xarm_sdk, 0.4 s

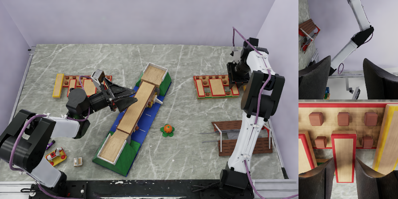R 467 -430 31, 25 0 -97, 4 -100 1, 31. L 288 36 229, 45 -89 9, -3 9 100, 53. Camera -189 9 974, 52 -4 -85, -2 -100 3
right.set_servo_cartesian([467.2, -429.6, 30.8, 179.5, -14.5, 2.3])
right.set_gripper_position(305)
left.set_servo_cartesian([287.7, 36.3, 229.2, 84.7, 1.0, 26.5])
left.set_gripper_position(518)

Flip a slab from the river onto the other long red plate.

right.set_servo_cartesian([467.0, -429.4, 29.9, 179.5, -14.0, 2.3])
right.set_gripper_position(455)
left.set_servo_cartesian([287.8, 36.2, 229.3, 84.7, 0.9, 26.5])
left.set_gripper_position(519)
